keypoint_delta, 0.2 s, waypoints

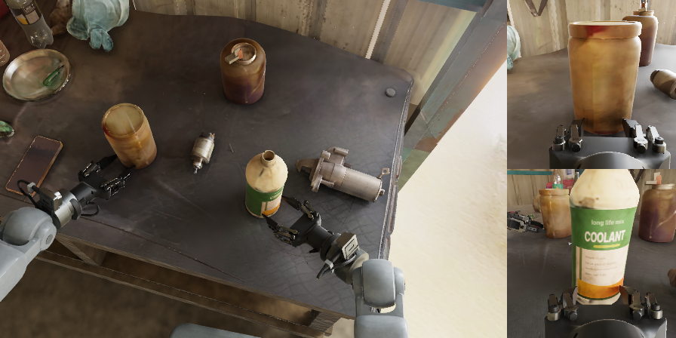R 49 976 398, -66 35 66, 71 0 71, 65. L -327 982 523, 49 35 80, 85 0 -53, 57. Camera 1008, 0 89 46, 100 0 0

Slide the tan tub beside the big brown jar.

R500500500503500503497500497 L508498517498500502507501498
